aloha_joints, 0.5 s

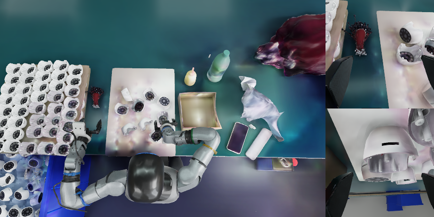R joints -84 -48 98 -31 -58 17 64, 289 -46 63, 63 12 -77, -12 99 6, 81. L joints 47 72 61 -27 -89 36 -3, 259 301 176, 90 -11 -42, -8 -99 8, 81. Camera 42 -46 1087, 29 1 -96, 1 -100 -1
[0.821, 1.249, 1.064, -0.473, -1.554, 0.623, -0.047, 0.99, -1.466, -0.834, 1.710, -0.544, -1.012, 0.290, 1.119, 0.99]

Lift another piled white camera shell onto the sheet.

[0.821, 1.249, 1.064, -0.473, -1.554, 0.623, -0.047, 1.00, -1.552, -1.210, 1.551, -0.888, -0.797, 0.446, 1.391, 0.99]
